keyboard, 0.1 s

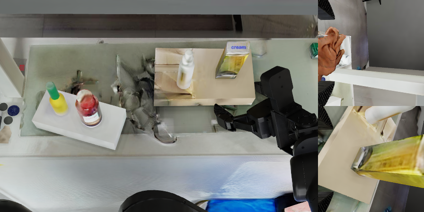R 202 844 397, -39 64 66, 86 0 51, 105. L -440 693 247, 13 27 95, 99 -1 -13, 105. Camera 857, 3 92 40, 100 -3 0

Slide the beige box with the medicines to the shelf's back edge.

R> a3 w1
